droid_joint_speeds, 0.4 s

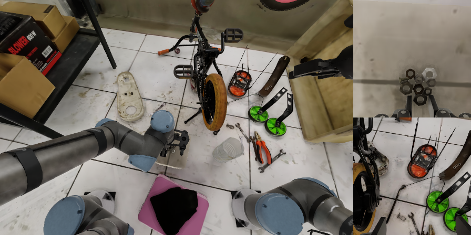R joints -72 -53 -111 -78 83 15, 373 -386 423, 48 2 -87, 1 -100 -2, 88. L joints -118 -93 -137 -40 90 72, 269 38 18, 0 0 -100, -98 17 0, 25. Camera 67 7 743, 45 -3 -89, -1 -100 3

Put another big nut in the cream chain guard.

[0.00, 0.00, 0.00, 0.00, 0.00, 0.00, 0.00, 0.00, 0.17, 0.08, -0.25, 0.00, 0.00, 1.00]
